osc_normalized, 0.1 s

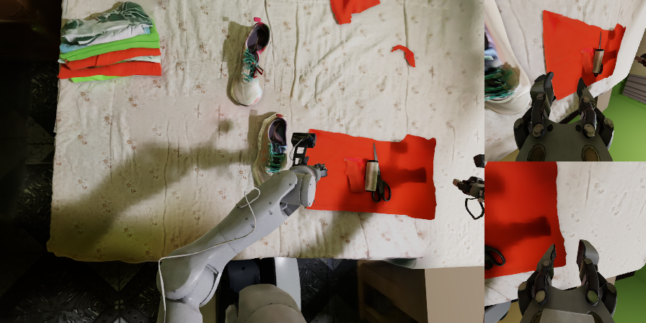R 392 -720 125, 28 -24 -93, -12 -97 22, 42. L 456 -151 142, 24 -58 -78, -10 -81 58, 42. Camera 442 191 916, 4 -13 -99, -1 -99 13

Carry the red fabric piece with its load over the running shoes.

[0.001, -0.004, 0.020, 0.000, 0.000, 0.000, 0.30, 0.006, 0.007, 0.017, 0.000, -0.004, 0.002, 0.30]
